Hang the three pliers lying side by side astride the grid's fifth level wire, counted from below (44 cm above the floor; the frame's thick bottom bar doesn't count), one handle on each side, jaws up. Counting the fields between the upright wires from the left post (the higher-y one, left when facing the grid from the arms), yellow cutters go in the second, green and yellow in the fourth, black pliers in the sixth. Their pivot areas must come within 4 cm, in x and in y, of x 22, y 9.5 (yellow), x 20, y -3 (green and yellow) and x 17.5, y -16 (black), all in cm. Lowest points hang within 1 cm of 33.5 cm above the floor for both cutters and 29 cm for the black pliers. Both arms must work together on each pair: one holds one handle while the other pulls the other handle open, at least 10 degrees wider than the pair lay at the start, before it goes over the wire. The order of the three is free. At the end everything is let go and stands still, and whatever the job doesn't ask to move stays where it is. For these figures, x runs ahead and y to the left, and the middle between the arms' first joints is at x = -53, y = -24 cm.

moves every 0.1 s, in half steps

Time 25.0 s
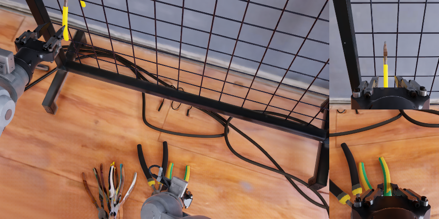C565 R514811324521588542589500455014e567705247 L438705402528537589595502469036e388686249

hold
hold
hold
R500488500 L512514484506508513500
R500476500 L524526470512518525500
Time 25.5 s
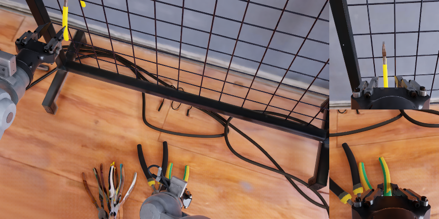C565 R513809324521588542590500455014e567705248 L439706401529535589594509466036e387685248

R500460502 L534538458512522528500
R505452503 L534534460514522528500
R500446510502496502490 L536534458514522526500
R498444514503490504490 L534536458514520526500
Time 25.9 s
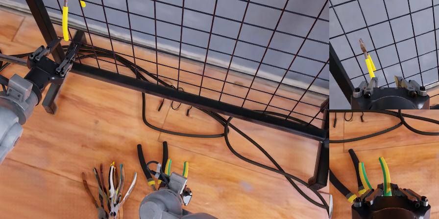C565 R512800325519588543591501458014e571704248 L446712393536532588583531455036e381681244

R495448521503486506490 L534536460516520528500
R494454527505484505490 L534536460516520528500
R491462532507482505490 L532536459516520528500
R488468530507480507490 L532534459518520526500
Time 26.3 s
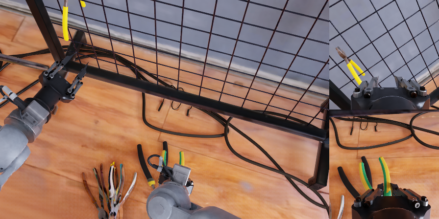C565 R510792330510588547595506470014e578701250 L453718385543528586568554449036e379678241

R490470528505480505490 L532534461518518526500
R492472529505480505490 L529538461518516528500
R487470532507480507490 L529538461518516528500
R490472530507480505490 L529540461518518526500
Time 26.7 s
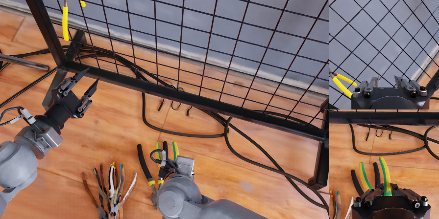C565 R508786336499586551598511484014e584697252 L460724377548524584549573452036e378677240

R490472530509480505490 L529538461520518525500
R490470530509480505490 L527538462520516527500
R490472528509480505490 L531538461520514525500
R490470530509482505490 L531536461522514523500
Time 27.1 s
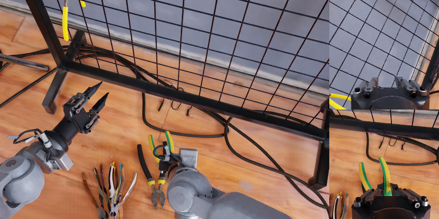C565 R505781341489583555599515498014e588694255 L465730371553520582531586459036e378677239

R490472530509482505490 L531540461522514525500
R488472530511480504490 L529540461522514525500
R490470530511480504490 L529538461524514525500
R492468528509482505490 L529538463524514525500
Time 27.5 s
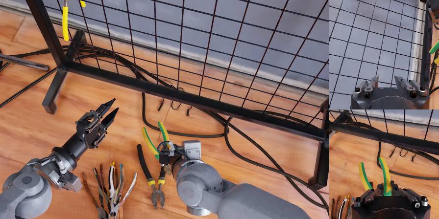C565 R502776347478579558597518513014e593690257 L472737363559515579510596474036e380680239

R492462528510482502490 L529536465524512523500
R490456528513482504490 L529534465526512522500
R489450524511482504490 L529536463526512524500
R495446521510484502490 L527536466524510525500
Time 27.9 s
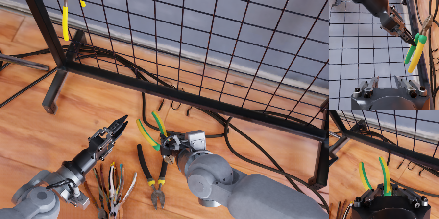C565 R500767352468573560594519527014e597686260 L478743355564511576491599493036e382683239

R498462514507492503490e514490498 L515522481514506512500
R499472506504494501490e509496495 L514518484514506510500
R497470505504494501490 L515520481519506515500
R495466509505494503490 L519524477516506514500
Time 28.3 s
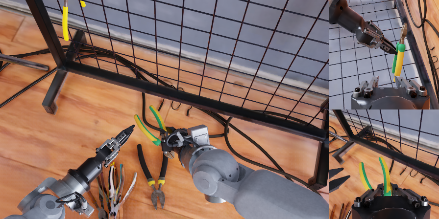C565 R499760354463571561592519534014e600683260 L482748350567508574480598508036e385685240

R497476509 L510514488509504507500
R501486506 L507510493507502507500
R501488504502498500490 L509508491509502509500
R501486506 L512510488509502507500
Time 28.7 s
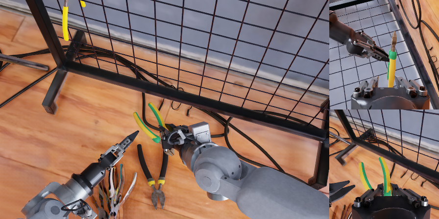C565 R499757354462570561592519536014e601682260 L484750347568507573475596514036e386686240

R499486504502498502490 L509510491507502505500
R498488502 L507510491507502505500
R501488504 L507508493509502507500
R499486506502498502490 L509510493507504507500
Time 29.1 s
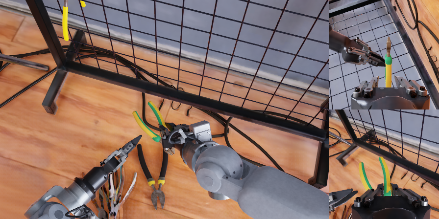C565 R499756355461569561591519537014e601682260 L486752345570506572471594520036e387688240

R499488504 L505506495
R501494504
R500496502e503492508
R500496502e503492508
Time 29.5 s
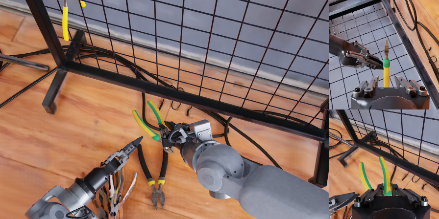C565 R498755355460569561591519537014e602681261 L486752345570506571471593521036e388688240

hold
hold
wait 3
L517500516
L533502529502502500500
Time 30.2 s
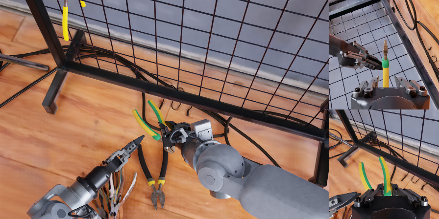C565 R499755355460568561591519537014e602680261 L489752347570506571470593522036e389689241

L540500536
L529506534
L520506523
L507504509500500500464
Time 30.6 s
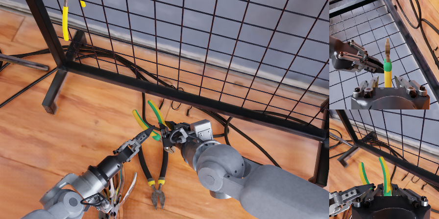C565 R499755355460568561591519537014e602680261 L494752353571505571471593523036e394692245

L502504502500500500464
L500502500500500500476
L502500500500500500486
L502500498500500500486
L502500498500500500486
R504502501498510500490
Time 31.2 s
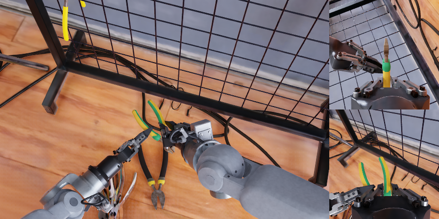C565 R499755355460568561591519537014e602680261 L494753353570505571471593523016e394692245

R509502503494518503490
R513502504493526505490
R515502504491530507490
R515504504491530507490
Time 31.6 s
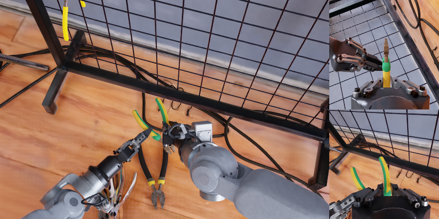C565 R502756356470571564595525518014e599684259 L494753353570505571470593523016e394692245

R515502504491528507490
R509500503495518505490
R508500501495518505490
R512504500493526505490
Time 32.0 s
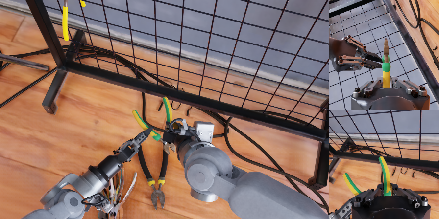C565 R504756356475573564596529504014e597687258 L494753353570505571470593523016e394692245

R508502501494520503490
R506500501496516503490
R510502499495520505490
R506502501497514505490
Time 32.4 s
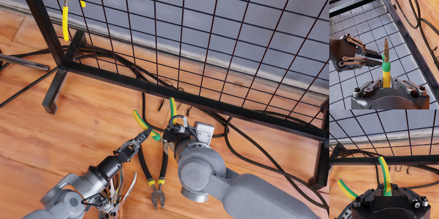C565 R506757356483575564594532488014e593690256 L494753353570505571470593523016e394692245

hold
hold
hold
R498500500500500500516
R500498500500500500516
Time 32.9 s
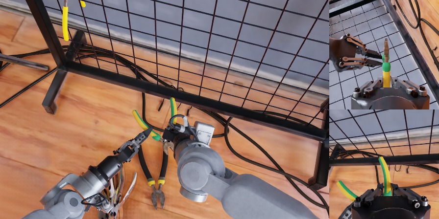C565 R506757356483575564594532487020e593691256 L494753353570505571471593523016e394692245

R500500500500500500513
L499498504
L499498504
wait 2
R505480481
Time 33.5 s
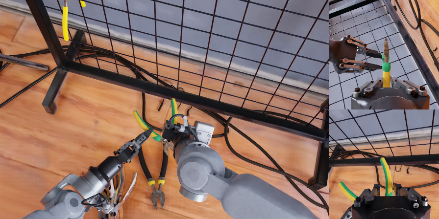C565 R506756356483575565594532487028e593691256 L495753352571505571471593522016e394692245

R511460464
R527470449499500496500 L490476512495496493490
R544490445499502492500 L479454521490492485490
R548502446497502490500 L477444524489490483490
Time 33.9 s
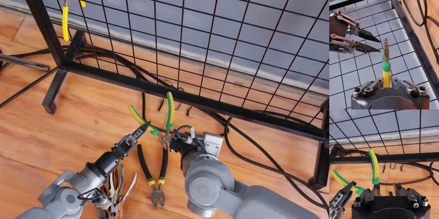C565 R512751346486575564595529486028e599690251 L492748356568504573476596517016e392691245

R531526453496502488500 L479442521487490482490
R518548457496502486500e492520473 L479436521487492480490
R509562454494502487500e484526474 L477434524489492481490
R491564467497502490500 L477436524489490479490
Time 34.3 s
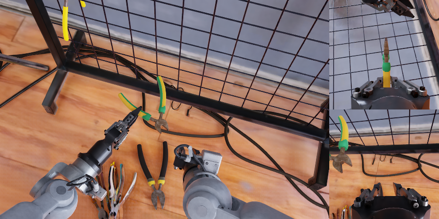C565 R515759339493578563596522485028e599692247 L487737360564503577487599507016e388688243

R479564479497502490500 L477436522488490477490
R470570478495502491500 L477438522489492479490
R471566482497502490500 L477436524489492479490
R471568482497500490500 L477432524491490479490
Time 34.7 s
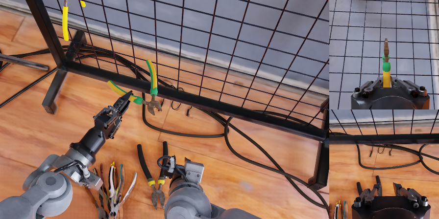C565 R510773336499579562597514483028e589697247 L482723366557500582504600497016e385684241

R471566482497500490500 L477434524491492479490
R471564482497502490500e442528493 L477436524491492479490
R471564482495502491500e440528491 L475434524490492477490e494496487
R473562482495502493500 L477436522490492477490e498500486
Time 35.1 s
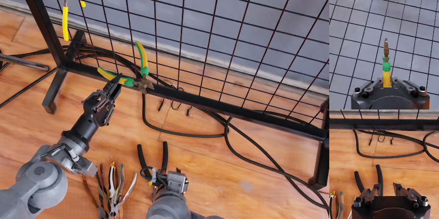C565 R505784332504580560598508482028e580702247 L478712370553499585518598490016e383683240

R476556487497502492500 L475436524492490477490
R474554486497500492500 L477438524493492479490
R474546488497500494500 L481444521493494481490
R482532491 L486460514496496488490
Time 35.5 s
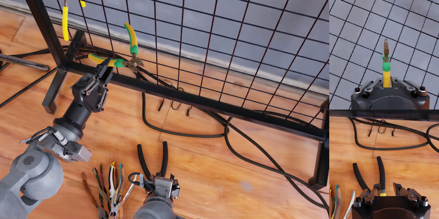C565 R501794331509580559598503481028e571704247 L473700375547496588534593486016e382683239

R487522494498500498500 L487468510499496490490
R489518496 L487472510497496490490
R489514496500500498500 L487474510497496490490
R491512495 L491478507499496492490
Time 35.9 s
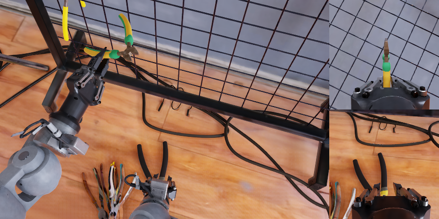C565 R500798330511581558598501481028e567705247 L471695377544495589541590485016e382682238

R493512495 L493484507499498494490
R493510495 L495486505499498494490
R493508495498500498500 L493486505499498494490
R491508495e492496513 L495484505497498494490
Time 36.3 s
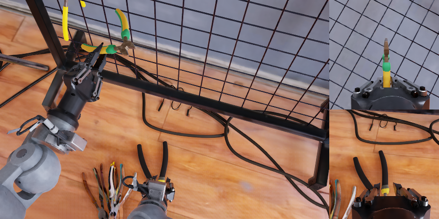C565 R499800329511581558598500480028e565705247 L470692379543494590544588485016e382683238

R493508497e494496513 L495486505
L496488503499500496490
L496494503
hold
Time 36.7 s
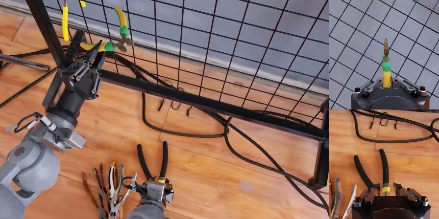C565 R498801329511581557598500481028e565705249 L469690379542495591547587484016e383683239

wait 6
L489510524
L483520547
L475528564500498500490
L478532566499498496490
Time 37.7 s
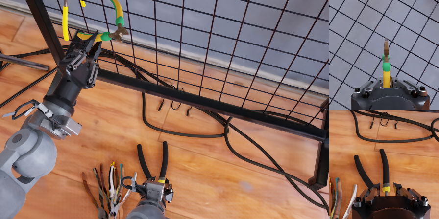C565 R498801329511581557598500481028e564705249 L466693389542493590548586484016e386685243

L483524545
L490526530494498487490
L498526527490500473490
L499528531487500468490
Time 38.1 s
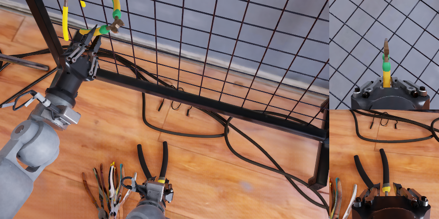C565 R498801329511581557598500481028e564705249 L465697394541492591557580481016e390689246

L495524531489498467490
L502522524487496466490
L507522517485496466490
L510516513485498468490
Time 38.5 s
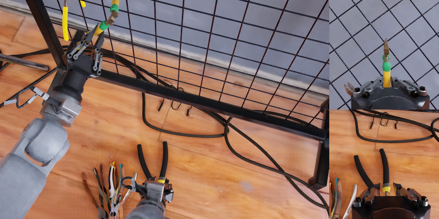C565 R498801329511581557598500481028e564705249 L465702399537492593577558475016e399695248

L510512511485498468490
L511510508485496468490
L513512508483496468490
L515512506481498468490
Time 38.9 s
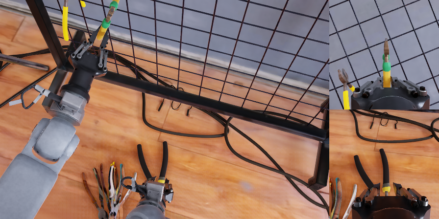C565 R498801329511581557598500481028e564705249 L467705401533495594589534471016e405699247

L517508506483498468490
L517504506481498470490
L519506505480500473490
L513498506481500481490
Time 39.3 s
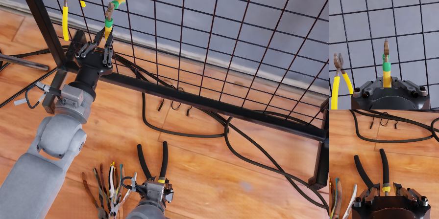C565 R498801329511581557598500481028e564705249 L470707403531503595594511469016e410701247

L513498506482498489490
L511496506481498493490e515506508
L513498504477500495490
L509496505482500499490
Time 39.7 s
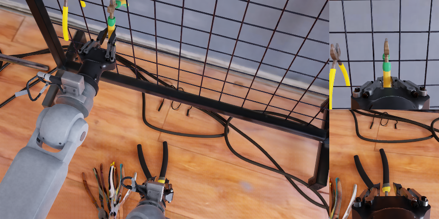C565 R498801329511581557598500481028e564705249 L471709404530517594595502469016e412702249

L507496505484500502490
L505504503481500505490
L504502501479502507490
L502500500481502507490
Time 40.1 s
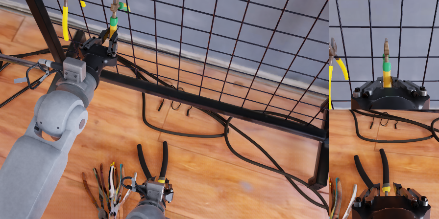C565 R498801329511581557598500481028e564705249 L472711404529532590595501469016e413701254

L500500500483500507490
L502498500490500503490
L502498500e487490510
Le486492504
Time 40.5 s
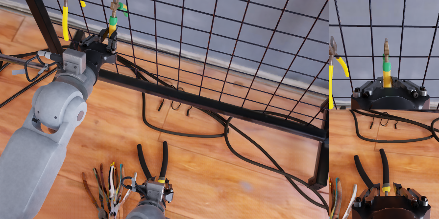C565 R498801329511581557598500481028e564705249 L472712404528538588595500469016e412700256

hold
L506498499
L506498499
L504498499
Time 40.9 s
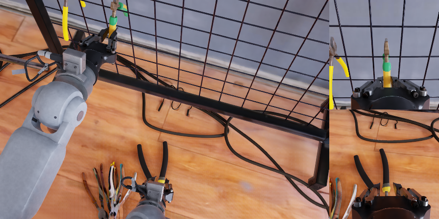C565 R498801329511581557598500481028e564705249 L471712404528538588595501469016e411699257

hold
hold
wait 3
R504514512 L500500500500500500526
R505530521 L500500500500500500526
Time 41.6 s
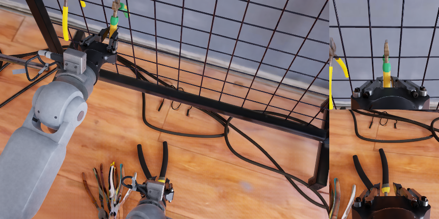C565 R498803330512581557598500480028e564705249 L472711404528538588595501469026e411699257

R506532523 L493492481500500500522
R503526518 L489488465500500500507e459486480
R500518516 L486486464e451482481
R498510510 L495492479
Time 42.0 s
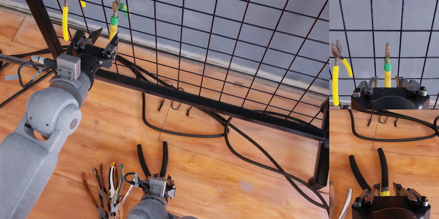C565 R500807333512581557598499480028e561704251 L470708399528538588595501469040e405697254

R497508509 L499496480
R495508509 L495498479
R497508509 L493496479e463478496
R497506509 L493496483e458472502
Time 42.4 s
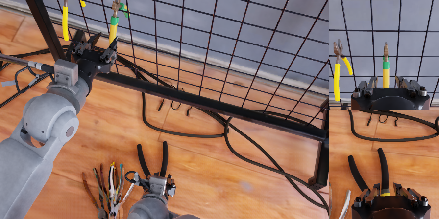C565 R500809334512581557598499480028e559704251 L469707395528538588595501469040e401695252

R497506507 L496498486
R495506507 L498496486
R495506507 L496498484e471480498
R495504507 L494498487e466474503
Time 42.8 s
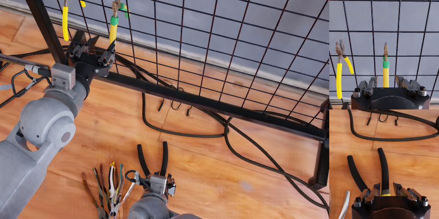C565 R500810335512581557598499480028e558704252 L468706392528538588595501469040e396691252

R497502505500498502471e501494510 L497500494
R496500503500498502471e503496510
R498500502502498500482
R498500500502500500484
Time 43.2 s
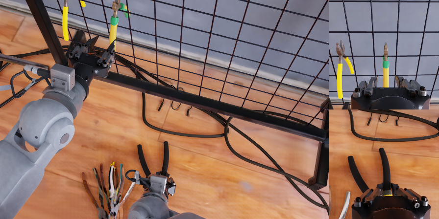C565 R500811336512581557598499481017e559704253 L468706392528538588595501469040e394690252

R498500500500500500484
R496500503500500502484
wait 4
R498490500 L504514487506508511500
R498480500 L510526472513518522500
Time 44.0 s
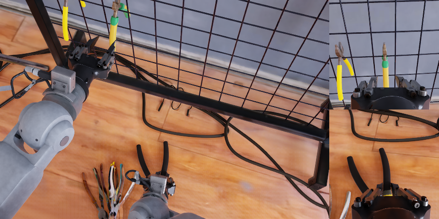C565 R500810336511581557598500481017e559704253 L468706392529537588594504467040e392689252

R498468500 L513538464514522528500
R503462504 L513538464514522528500e457460494
R501456506 L513534466514522528500e461462496
R503450508500498500490 L513536466514522528500
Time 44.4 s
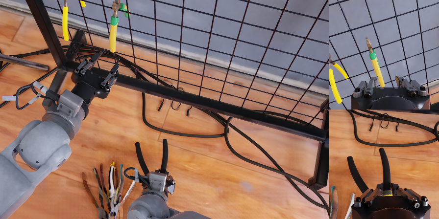C565 R499804335511581557598500481017e562703253 L471712385536533587585528455040e384681250

R502448514502494502490 L513536468516522526500
R503448520503490504490 L509540466516520528500
R505452521503488504490 L507540467518518528500
R504452528505486505490 L511540466518520526500
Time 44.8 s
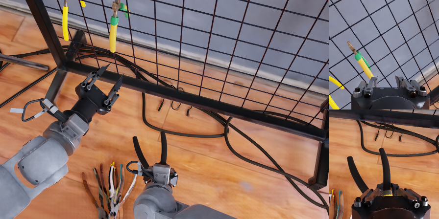C565 R499793339504581559599503489017e571700255 L474719377544528585567552448040e379676249

R501456530505484507490 L509542466518518526500
R500460528505484505490 L507538469520518527500
R502462528505484505490 L509538466520518525500
R498462527505482507490 L507538469520516525500
